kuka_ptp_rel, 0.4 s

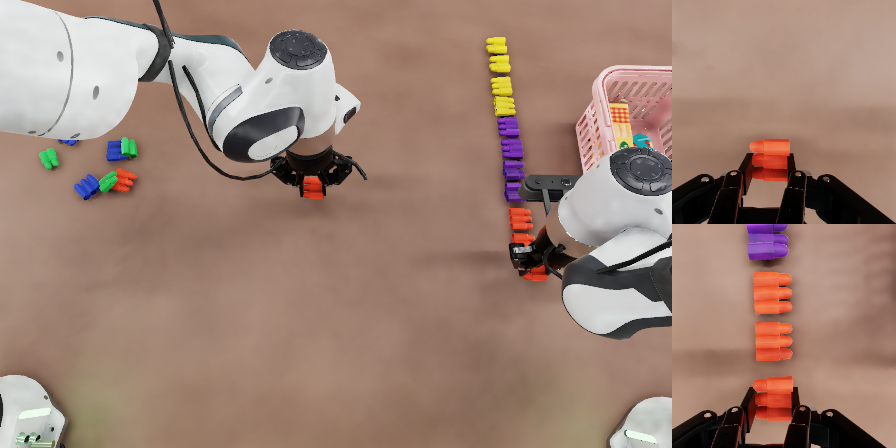R joints 26 -2 8 -167 3 164 31, 276 -336 38, -1 0 -100, 3 -100 0, 36. L joints -34 33 -16 -109 11 140 -58, 413 54 47, -3 -2 -100, 3 -100 2, 36. Camera -2 0 892, 38 1 -93, 3 -100 0

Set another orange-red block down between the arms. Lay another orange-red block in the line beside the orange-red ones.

R: PTP_REL {A1 0.21, A2 1.90, A3 -0.32, A4 -0.09, A5 -0.83, A6 1.92, A7 0.60}
R: GRIP(0.1)
L: PTP_REL {A1 -0.27, A2 1.07, A3 0.22, A4 0.44, A5 0.16, A6 0.32, A7 -0.25}
L: GRIP(0.3)
